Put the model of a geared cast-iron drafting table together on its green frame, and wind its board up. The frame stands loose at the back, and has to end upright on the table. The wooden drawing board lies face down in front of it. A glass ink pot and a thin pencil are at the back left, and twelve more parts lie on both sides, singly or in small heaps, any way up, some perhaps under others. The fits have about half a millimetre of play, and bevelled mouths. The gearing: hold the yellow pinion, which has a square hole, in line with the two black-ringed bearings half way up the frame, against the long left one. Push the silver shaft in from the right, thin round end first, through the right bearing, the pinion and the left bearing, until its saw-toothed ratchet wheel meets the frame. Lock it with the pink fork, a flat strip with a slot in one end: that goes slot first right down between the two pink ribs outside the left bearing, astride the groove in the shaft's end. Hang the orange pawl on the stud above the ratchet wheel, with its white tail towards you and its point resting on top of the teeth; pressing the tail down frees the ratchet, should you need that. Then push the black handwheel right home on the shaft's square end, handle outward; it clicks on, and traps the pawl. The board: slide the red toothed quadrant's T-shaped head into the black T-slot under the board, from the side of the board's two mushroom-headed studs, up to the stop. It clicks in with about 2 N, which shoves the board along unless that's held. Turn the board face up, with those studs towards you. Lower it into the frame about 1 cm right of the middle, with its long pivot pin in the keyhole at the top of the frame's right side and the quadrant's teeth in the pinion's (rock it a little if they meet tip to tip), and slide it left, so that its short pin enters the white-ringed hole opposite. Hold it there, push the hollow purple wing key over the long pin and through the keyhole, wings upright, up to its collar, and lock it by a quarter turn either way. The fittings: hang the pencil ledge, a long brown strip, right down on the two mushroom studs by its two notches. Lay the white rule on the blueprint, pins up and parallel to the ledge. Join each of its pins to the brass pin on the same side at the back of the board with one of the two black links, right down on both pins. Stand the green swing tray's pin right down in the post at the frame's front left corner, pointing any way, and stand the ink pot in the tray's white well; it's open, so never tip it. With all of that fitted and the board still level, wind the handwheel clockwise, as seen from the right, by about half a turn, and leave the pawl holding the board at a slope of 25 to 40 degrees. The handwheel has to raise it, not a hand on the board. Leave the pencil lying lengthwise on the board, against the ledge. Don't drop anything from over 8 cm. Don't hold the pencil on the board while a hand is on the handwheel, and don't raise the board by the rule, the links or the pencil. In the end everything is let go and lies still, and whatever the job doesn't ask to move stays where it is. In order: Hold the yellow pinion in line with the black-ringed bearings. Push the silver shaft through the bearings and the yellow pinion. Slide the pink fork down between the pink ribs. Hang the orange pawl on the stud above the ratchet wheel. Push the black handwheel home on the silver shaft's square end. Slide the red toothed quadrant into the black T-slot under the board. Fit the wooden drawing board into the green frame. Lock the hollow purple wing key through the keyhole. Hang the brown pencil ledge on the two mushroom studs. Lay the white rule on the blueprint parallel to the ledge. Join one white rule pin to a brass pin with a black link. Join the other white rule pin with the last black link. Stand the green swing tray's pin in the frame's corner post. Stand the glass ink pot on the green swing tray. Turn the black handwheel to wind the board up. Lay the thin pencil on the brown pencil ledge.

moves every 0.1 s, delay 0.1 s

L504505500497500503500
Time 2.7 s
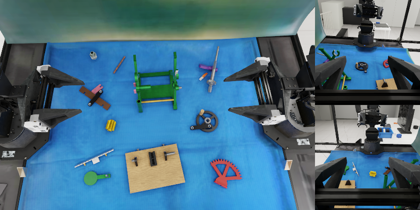C569 R541614302400495494494497600067 L457616302600496504504495400067

L507509499495500507500
L512516499492500512500
L516517499489500514500
L518519499487499516500
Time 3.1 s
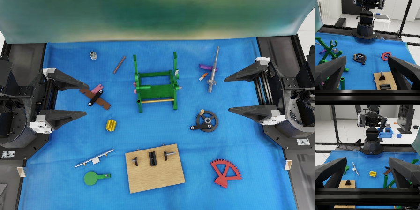C569 R541614302400495494494497600067 L460623302599509504505485401067

L517520499488499516500
L516520500488498517495
L515520500488497516495
L513520501488496516500
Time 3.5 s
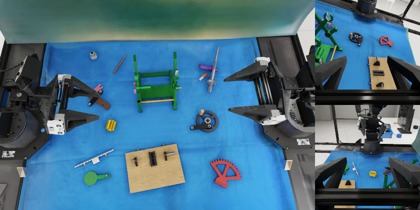C569 R541614302400495494494497600067 L465633302595531504513470405063

L512520501488496516500
L511521502488495517500
L510520502488494516500
L508520504489492516500
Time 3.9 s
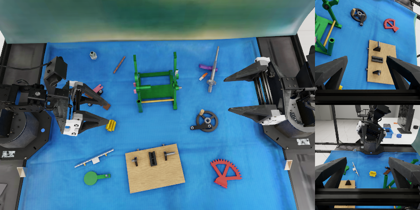C569 R541614302400495494494497600067 L467643301586551501526460412063

L507519505489491516500
L506520505491491516495
L505519505492491516495
L504518505492490515495
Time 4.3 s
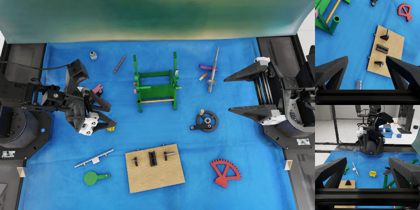C569 R541614302400495494494497600067 L468653301572569501544455422058

L503518505492490516500
L502519506493489516500
L501518507493488516500
L500517507494488515500
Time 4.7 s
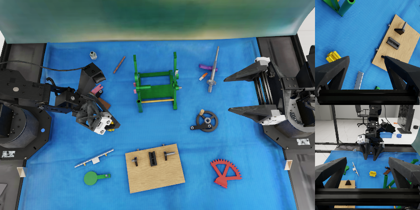C569 R541614302400495494494497600067 L467662301555583501563459434056

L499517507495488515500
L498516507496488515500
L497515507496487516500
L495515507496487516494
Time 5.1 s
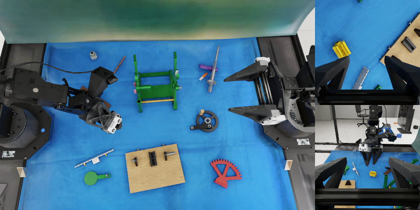C569 R541614302400495494494497600067 L465671302537593501579469448056

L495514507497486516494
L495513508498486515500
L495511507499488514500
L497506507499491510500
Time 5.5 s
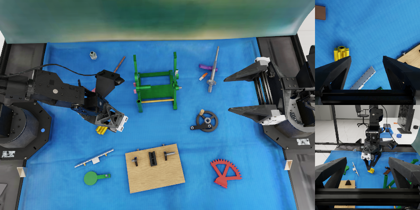C569 R541614302400495494494497600067 L462677303516599501591485462051

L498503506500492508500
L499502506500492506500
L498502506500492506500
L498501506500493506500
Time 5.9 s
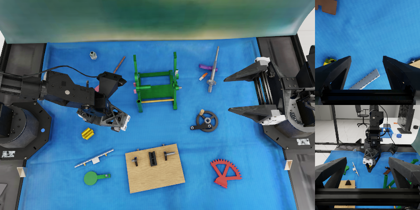C569 R541614302400495494494497600067 L460681303506600500595495470051

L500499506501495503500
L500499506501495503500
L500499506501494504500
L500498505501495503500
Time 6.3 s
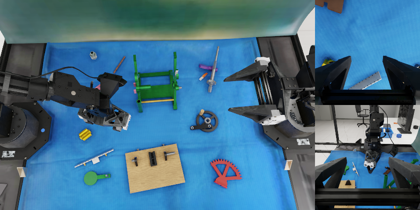C569 R541614302400495494494497600067 L459683303499600500597501476051

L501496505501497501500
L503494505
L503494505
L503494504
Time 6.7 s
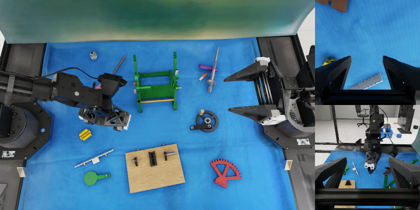C569 R541614302400495494494497600067 L459683304497600501597503477051

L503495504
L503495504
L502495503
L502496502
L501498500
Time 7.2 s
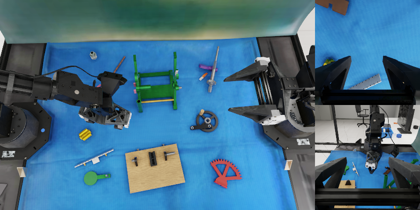C569 R541614302400495494494497600067 L459682305497600501598503478051

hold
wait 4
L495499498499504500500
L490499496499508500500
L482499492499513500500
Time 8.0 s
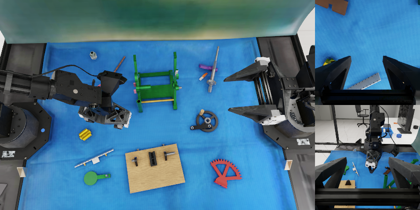C569 R541614302400495494494497600067 L459681304499600501597501475051

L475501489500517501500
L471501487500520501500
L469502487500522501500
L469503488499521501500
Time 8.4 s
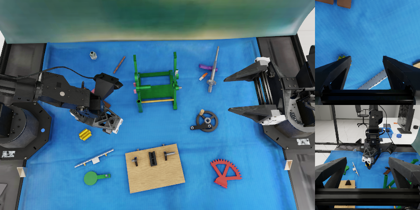C569 R541614302400495494494497600067 L451680301500600501589501455051

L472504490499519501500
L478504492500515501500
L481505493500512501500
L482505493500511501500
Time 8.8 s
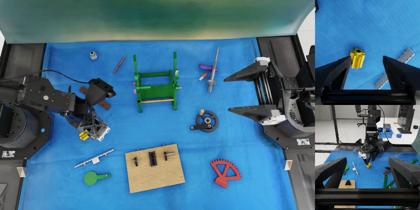C569 R541614302400495494494497600067 L444680299501600501580500440051

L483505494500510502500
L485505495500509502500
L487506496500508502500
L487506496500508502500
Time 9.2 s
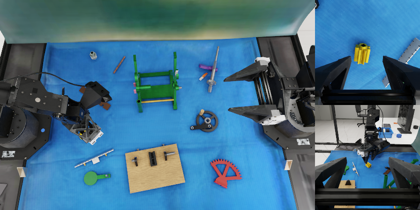C569 R541614302400495494494497600067 L441680298501600501574500433051

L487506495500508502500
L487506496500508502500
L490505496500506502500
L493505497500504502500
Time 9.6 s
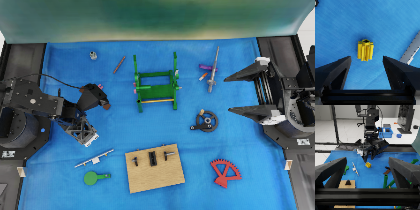C569 R541614302400495494494497600067 L438680298502600501570499429051

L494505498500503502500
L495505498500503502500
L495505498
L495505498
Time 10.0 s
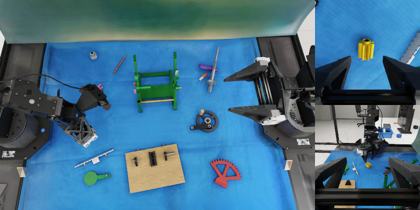C569 R541614302400495494494497600067 L438680297502600501569500428050

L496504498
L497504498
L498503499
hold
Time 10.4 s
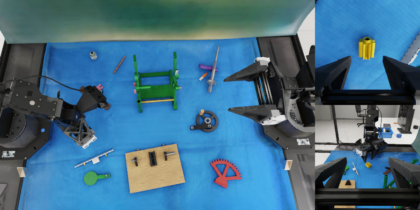C569 R541614302400495494494497600067 L437681297500600501568500427050

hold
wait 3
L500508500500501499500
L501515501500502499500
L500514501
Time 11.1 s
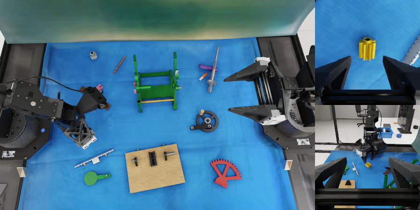C569 R541614302400495494494497600067 L437684297501600501567500426050

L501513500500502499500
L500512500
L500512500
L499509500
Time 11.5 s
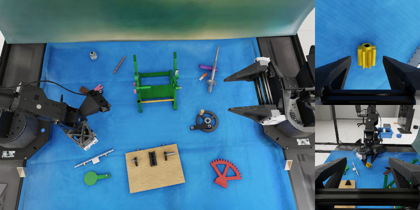C569 R541614302400495494494497600067 L437688297501600501566500425050

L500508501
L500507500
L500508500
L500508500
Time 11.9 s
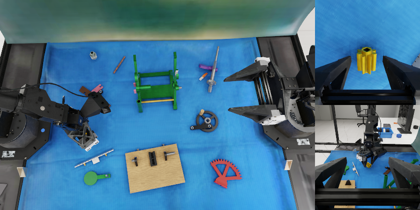C569 R541614302400495494494497600067 L437691297501600501565500424050

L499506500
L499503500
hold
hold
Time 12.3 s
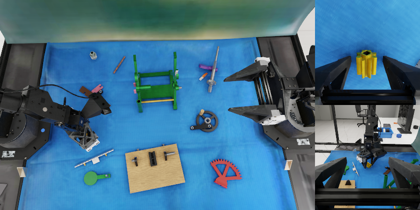C569 R541614302400495494494497600067 L437693297501600501565500424050

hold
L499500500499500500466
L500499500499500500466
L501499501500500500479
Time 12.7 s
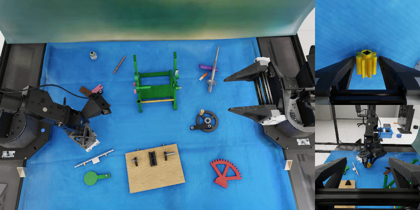C569 R541614302400495494494497600067 L437693297501600500565499424027

L501499501500500500490
L501499501500500500490
L500500501500500500490
L501492501
L502484501
L503475501
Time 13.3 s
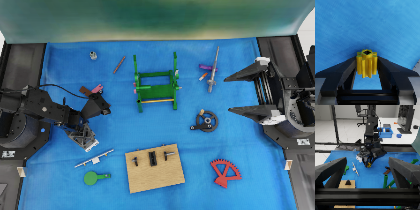C569 R541614302400495494494497600067 L436691297500600500565500424027

L506469500
L505471500
L505475500
L504485501
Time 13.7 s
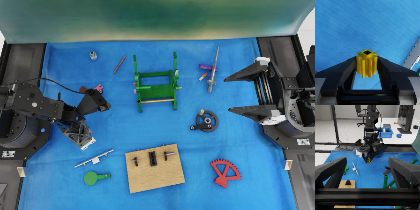C569 R541614302400495494494497600067 L436682297500600500565500424027

L505492501
L505495501
L506496501
L505496501
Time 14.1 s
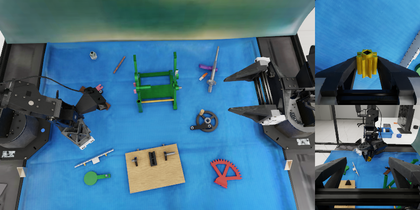C569 R541614302400495494494497600067 L436681297500600500565500424027

L505497501
L504497500
L502498500
hold
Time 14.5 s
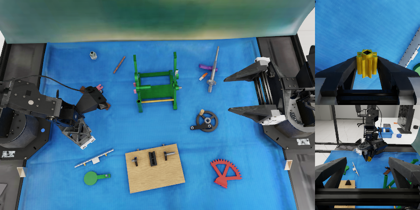C569 R541614302400495494494497600067 L437680297501600500565500424027

hold
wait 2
R496497503504501501500
R493493506508502502500
R487488510514502503500
